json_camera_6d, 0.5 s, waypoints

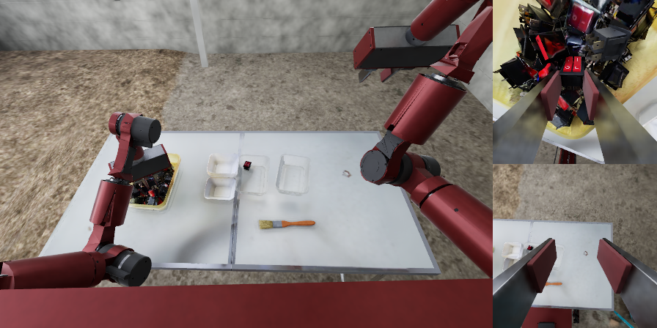R 309 -215 569, 2 11 99, 100 -2 -1, 47. L -328 65 810, -6 57 82, 86 -39 33, 25. Base. Head 0 50. Camera 748, -2 -62 -78
{"right": {"position": [0.309, -0.215, 0.569], "rotation": [-0.022, -0.994, 0.111, 1.000, -0.023, -0.012], "gripper": 0.047}, "left": {"position": [-0.328, 0.065, 0.810], "rotation": [-0.503, -0.729, 0.464, 0.862, -0.385, 0.330], "gripper": 0.025}, "base": [0.000, 0.000, 0.000], "head": [0.000, 0.870]}

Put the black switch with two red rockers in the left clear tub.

{"right": {"position": [0.309, -0.215, 0.569], "rotation": [-0.022, -0.994, 0.111, 1.000, -0.024, -0.013], "gripper": 0.046}, "left": {"position": [-0.312, 0.034, 0.768], "rotation": [-0.539, -0.708, 0.457, 0.842, -0.427, 0.330], "gripper": 0.013}, "base": [0.000, 0.000, 0.000], "head": [0.000, 0.867]}
